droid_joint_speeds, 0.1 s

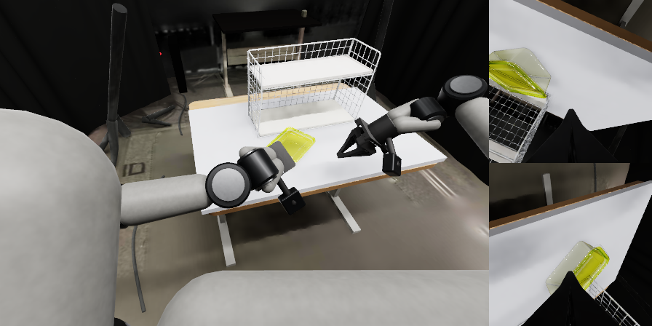R joints -24 49 -5 -97 -60 -89 -28, 482 -197 103, 9 62 -78, -18 78 60, 0. L joints -35 49 -71 -143 -87 23 -82, 433 6 98, 61 -4 -79, -41 83 -36, 0. Torso joints 360. Base. Camera 64 58 500, 70 0 -72, 0 -100 0

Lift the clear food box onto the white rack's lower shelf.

[0.00, 0.00, 0.00, 0.00, 0.00, 0.00, 0.00, 1.00, 0.00, 0.00, 0.00, 0.00, 0.00, 0.00, 0.00, 1.00, 0.000, 0.029, -0.039, 0.06]
